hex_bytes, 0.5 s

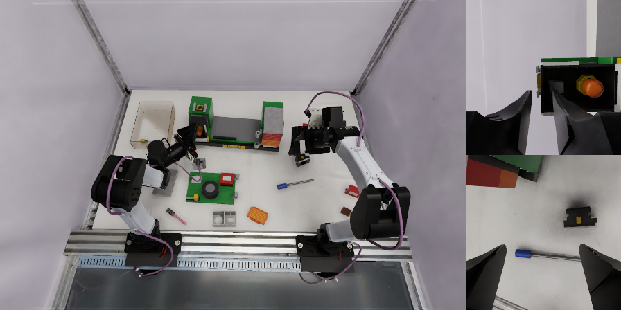R 254 818 489, -32 82 47, 94 24 24, 89. L -149 794 568, 75 1 66, -1 100 0, 26. Camera 956, 0 87 50, 100 1 0

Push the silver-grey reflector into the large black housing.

8008008008008008000007ED80A7ED7E97EE7E9B34
